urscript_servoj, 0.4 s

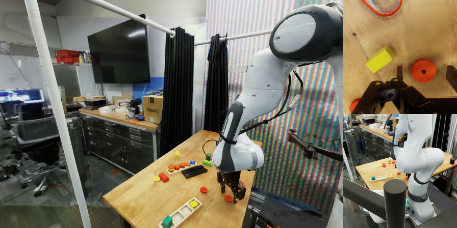R joints -5 14 -10 -160 23 173 -111, 337 -121 17, 0 0 -100, -96 28 0, 63. Camera 134 461 563, 69 -68 -23, -70 -71 -1
servoj([-0.0803, 0.2473, -0.1682, -2.7969, 0.3937, 3.0212, -1.9306])
rq_move(67)

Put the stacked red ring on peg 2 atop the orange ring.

servoj([-0.0822, 0.2513, -0.1659, -2.7950, 0.3958, 3.0225, -1.9341])
rq_move(78)
